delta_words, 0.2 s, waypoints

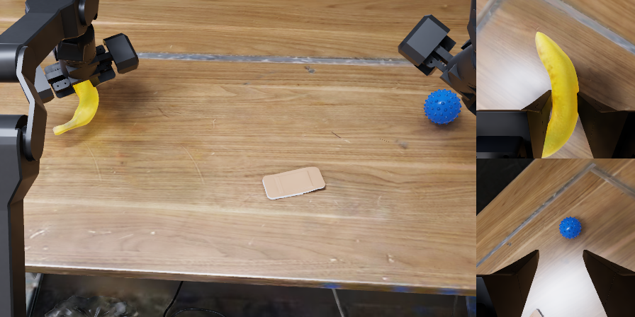R 317 558 582, 12 79 61, 75 33 -57, 56. L -270 664 678, -21 91 36, 86 0 51, 27. Camera 717, 0 79 62, 100 0 0

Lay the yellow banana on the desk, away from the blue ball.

R open 1 L left 48 down 5 away 8 tipleft 1 close 4
